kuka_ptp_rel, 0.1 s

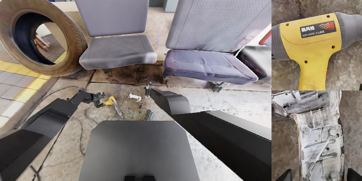R joints -40 -7 2 -2 -3 -8 16, 626 -128 58, 43 -1 -90, -3 -100 0, 54. L joints 25 -31 -31 38 -17 -55 7, 504 329 101, 19 -44 -88, -91 -41 0, 86. Torso joints 310. Base. Camera 217 23 799, 51 -1 -86, 0 -100 1

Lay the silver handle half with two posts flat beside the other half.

R: GRIP(27.0)
L: PTP_REL {A1 -0.17, A2 -0.22, A3 0.41, A4 0.80, A5 0.56, A6 -0.42, A7 -0.81}
L: GRIP(85.9)
SET_torso({t1 1.4})
